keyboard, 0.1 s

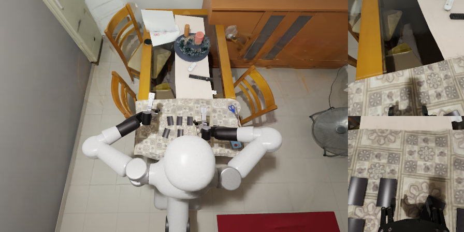R 214 1189 347, 0 82 57, 100 -1 1, 62. L -151 1173 445, 9 81 58, 99 0 -15, 60. Camera 1278, 1 95 31, 100 -1 0

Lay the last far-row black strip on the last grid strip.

R> d22 r4 w11
